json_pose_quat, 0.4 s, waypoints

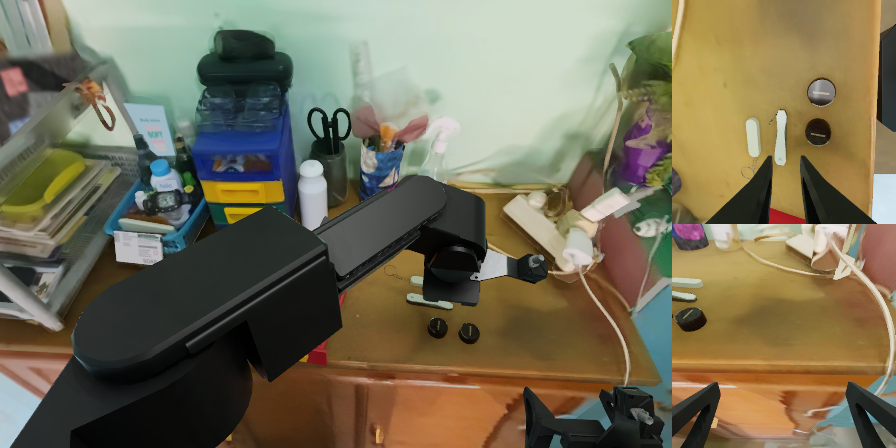R 437 -240 14, 92 -2 -39, -2 -100 0, 99. L 562 -90 83, 21 -18 -96, -95 18 -24, 21. Camera 240 63 550, 69 2 -72, 2 -100 -1
{"right": {"position": [0.437, -0.240, 0.014], "rotation": [0.005, 0.833, -0.009, 0.553], "gripper": 0.099}, "left": {"position": [0.562, -0.090, 0.083], "rotation": [0.025, -0.628, 0.766, -0.136], "gripper": 0.021}}

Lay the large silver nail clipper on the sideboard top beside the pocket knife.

{"left": {"position": [0.565, -0.089, 0.089], "rotation": [0.027, -0.632, 0.761, -0.146]}}
